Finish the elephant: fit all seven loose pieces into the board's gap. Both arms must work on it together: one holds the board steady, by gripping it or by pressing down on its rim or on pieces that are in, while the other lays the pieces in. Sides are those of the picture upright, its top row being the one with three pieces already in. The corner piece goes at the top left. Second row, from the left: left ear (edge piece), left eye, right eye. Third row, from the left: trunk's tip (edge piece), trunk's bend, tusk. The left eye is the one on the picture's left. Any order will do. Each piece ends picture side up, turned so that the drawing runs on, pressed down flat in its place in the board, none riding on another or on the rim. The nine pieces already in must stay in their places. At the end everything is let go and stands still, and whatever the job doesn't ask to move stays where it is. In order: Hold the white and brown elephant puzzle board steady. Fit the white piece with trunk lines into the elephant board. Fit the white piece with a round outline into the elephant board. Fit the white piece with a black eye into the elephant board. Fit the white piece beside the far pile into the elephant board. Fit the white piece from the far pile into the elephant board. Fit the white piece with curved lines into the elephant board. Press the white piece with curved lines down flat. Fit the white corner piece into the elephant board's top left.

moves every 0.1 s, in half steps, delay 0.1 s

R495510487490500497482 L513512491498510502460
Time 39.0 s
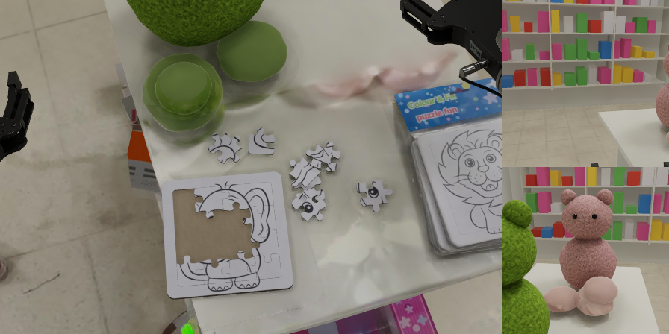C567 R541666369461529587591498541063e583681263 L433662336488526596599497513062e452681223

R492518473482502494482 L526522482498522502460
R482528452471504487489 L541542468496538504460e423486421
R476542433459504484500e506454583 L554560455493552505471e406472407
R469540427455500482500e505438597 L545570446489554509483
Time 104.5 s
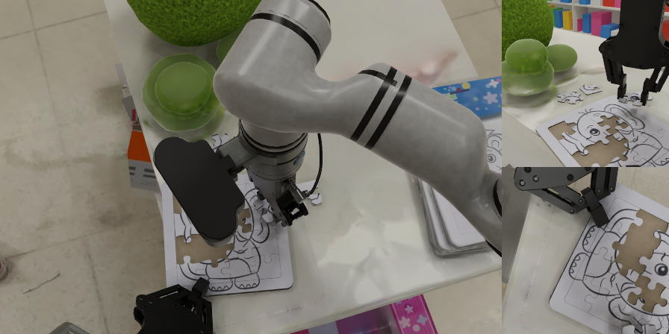C567 R500705323502600503438499578026e545628295 L484709302544544578587500451000e447677184

R470500493502406498500
R470504493502406498500
R472506495502408498500
R478512494502434498500
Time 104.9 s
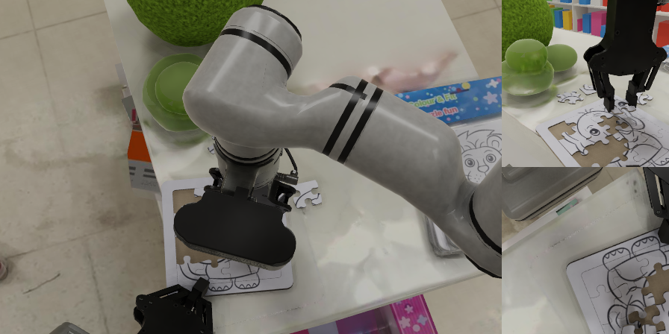C567 R494706322500600506401500516026e541627292 L484709302544544578587500451000e447677184

R486518497502460500500
R492518497500478500500
R500516498
R502508498
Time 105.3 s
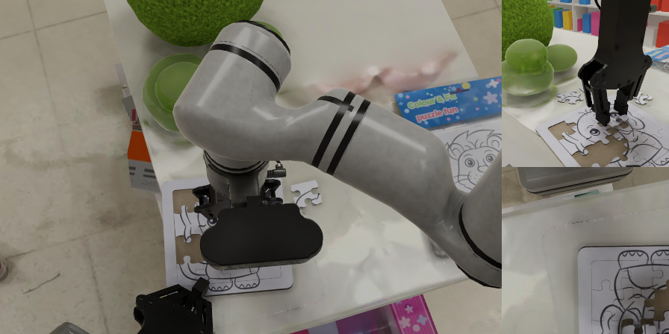C567 R491708321499600507401500489026e539628291 L484709302544544578587500451000e447677184

hold
R502502500500502498490
hold
R500500498500500500504
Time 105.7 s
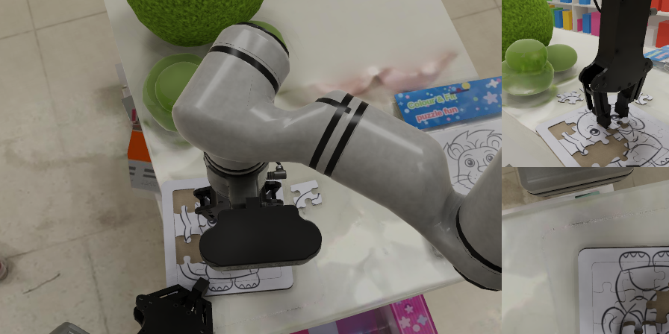C567 R492709321499600506400500490026e539628291 L484709302544544578587500451000e447677184

hold
R504502500500500500490
hold
R502500500500500500504
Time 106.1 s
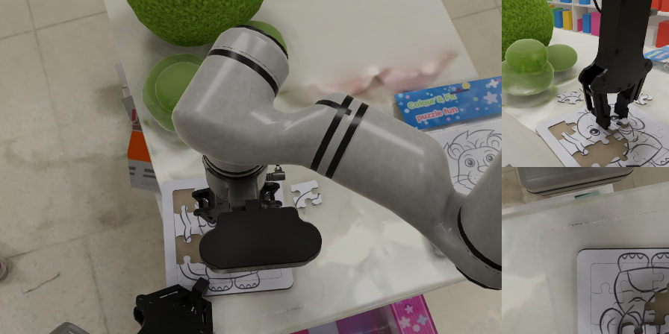C567 R491709321499600507401500489026e539628291 L484709302544544578587500451000e447677184

hold
R500500500500500500490
hold
R500500500500500500504
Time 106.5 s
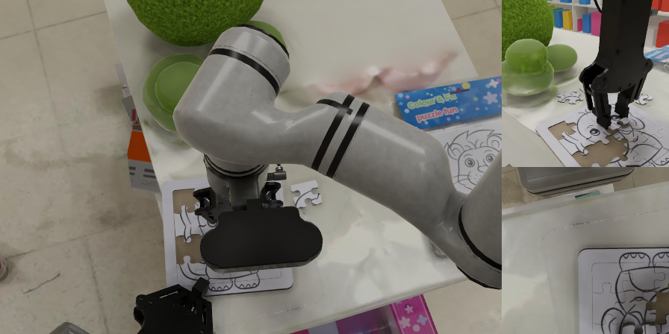C567 R492709321499600507401500489026e539628291 L484709302544544578587500451000e447677184

hold
R498502500500504500490
R498504500498506500490
R496502500498502500504
